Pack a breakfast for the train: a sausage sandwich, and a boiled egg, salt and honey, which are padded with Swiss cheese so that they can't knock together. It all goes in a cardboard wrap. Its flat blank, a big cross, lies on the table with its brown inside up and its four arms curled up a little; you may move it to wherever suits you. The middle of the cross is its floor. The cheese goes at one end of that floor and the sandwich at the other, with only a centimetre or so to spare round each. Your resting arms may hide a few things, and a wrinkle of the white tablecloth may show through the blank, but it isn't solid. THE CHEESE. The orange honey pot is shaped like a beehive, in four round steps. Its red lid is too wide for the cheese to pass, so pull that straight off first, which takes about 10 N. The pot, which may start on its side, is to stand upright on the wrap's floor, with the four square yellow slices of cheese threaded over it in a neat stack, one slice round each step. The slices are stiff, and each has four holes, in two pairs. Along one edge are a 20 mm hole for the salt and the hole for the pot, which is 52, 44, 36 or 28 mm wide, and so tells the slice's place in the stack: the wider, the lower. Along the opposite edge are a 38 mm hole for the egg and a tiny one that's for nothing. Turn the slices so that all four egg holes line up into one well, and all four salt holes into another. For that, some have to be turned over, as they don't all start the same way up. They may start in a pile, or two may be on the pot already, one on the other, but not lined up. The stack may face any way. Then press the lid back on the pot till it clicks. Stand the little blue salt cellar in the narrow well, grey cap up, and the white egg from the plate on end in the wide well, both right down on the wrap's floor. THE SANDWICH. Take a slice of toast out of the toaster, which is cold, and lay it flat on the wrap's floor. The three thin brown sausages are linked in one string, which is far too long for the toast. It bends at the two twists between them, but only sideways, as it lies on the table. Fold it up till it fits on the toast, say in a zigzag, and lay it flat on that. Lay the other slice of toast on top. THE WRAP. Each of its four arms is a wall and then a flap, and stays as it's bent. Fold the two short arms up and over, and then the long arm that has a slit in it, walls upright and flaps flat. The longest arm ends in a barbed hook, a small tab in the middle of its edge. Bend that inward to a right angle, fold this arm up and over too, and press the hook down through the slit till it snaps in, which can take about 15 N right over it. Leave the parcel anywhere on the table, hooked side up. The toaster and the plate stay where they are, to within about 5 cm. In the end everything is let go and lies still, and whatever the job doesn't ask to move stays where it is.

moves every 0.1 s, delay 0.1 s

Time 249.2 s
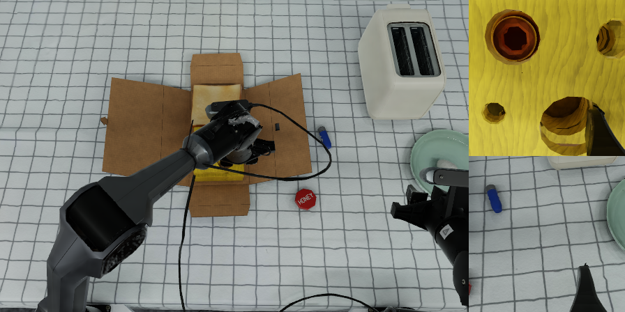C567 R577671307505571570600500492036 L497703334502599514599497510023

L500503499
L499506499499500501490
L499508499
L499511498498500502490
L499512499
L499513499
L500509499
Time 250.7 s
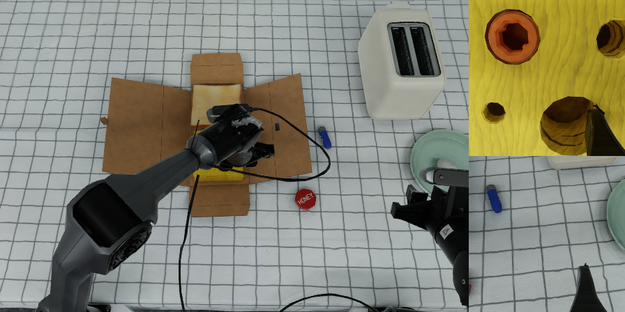C567 R577671307505571570600500492036 L497707334500599512599499510023

hold
hold
L500501499501500500520
L500501499500500500520
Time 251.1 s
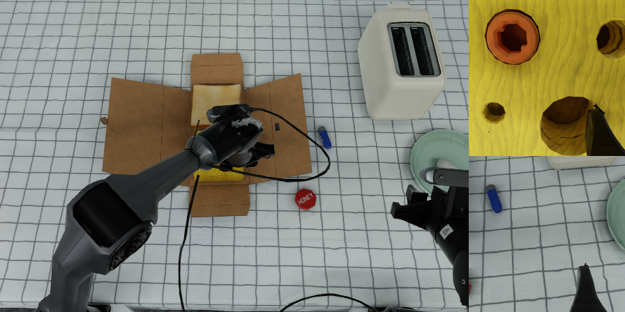C567 R577671307505571570600500492036 L497707334500599513599499510024

L500501499500500500517
hold
hold
hold
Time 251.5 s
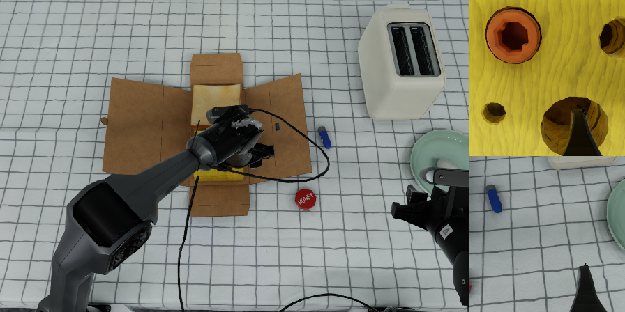C567 R577671307505571570600500492036 L496708334500599512599499510042

hold
L500485500501500499500
L501472499502500497500
L517469488505505498500
L534470477507511500500
L556478462510517501500
L568485454512521502500
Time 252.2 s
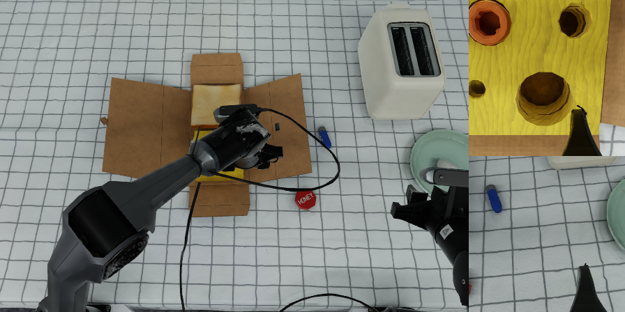C567 R577671307505571570600500492036 L503701330503598517600496504042

L572489452513521501500
L570493453513520501500
L552502469510514500500
L536510483508509500500
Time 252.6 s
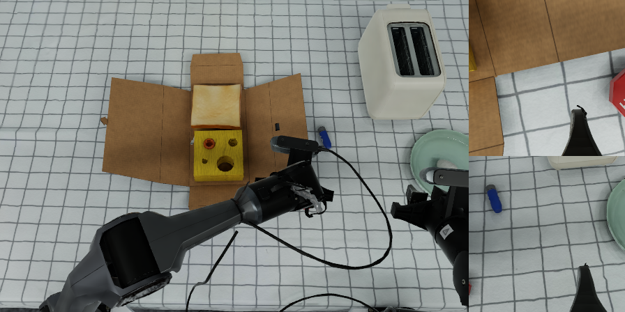C567 R577671307505571570600500492036 L529699312509595529597498477042

L517509496505503500500
L508503502503501500500
L504498503
L504495502
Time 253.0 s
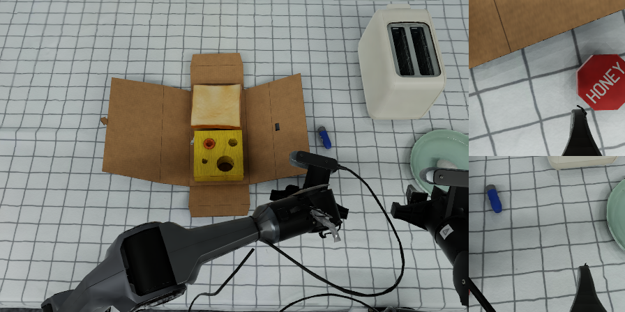C567 R577671307505571570600500492036 L532702311509594532597499475042

L503496501
L503497501
L502497501
L502497501
L502497501
L502497501
L502497501
